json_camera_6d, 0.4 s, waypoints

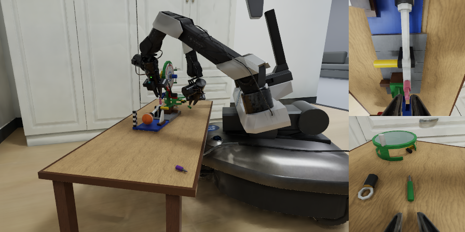R 104 -74 1321, -17 52 84, 97 -6 23, 21. L -76 -102 1089, 15 72 68, -95 -9 30, 13. Camera 600, 0 -97 -25
{"right": {"position": [0.104, -0.074, 1.321], "rotation": [-0.170, -0.854, 0.491, 0.971, -0.059, 0.234], "gripper": 0.021}, "left": {"position": [-0.076, -0.102, 1.089], "rotation": [-0.275, 0.693, -0.667, -0.950, -0.087, 0.301], "gripper": 0.013}}

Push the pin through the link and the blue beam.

{"right": {"position": [0.096, -0.058, 1.379], "rotation": [-0.165, -0.858, 0.487, 0.974, -0.063, 0.220], "gripper": 0.021}, "left": {"position": [-0.076, -0.102, 1.089], "rotation": [-0.274, 0.693, -0.667, -0.950, -0.087, 0.300], "gripper": 0.013}}
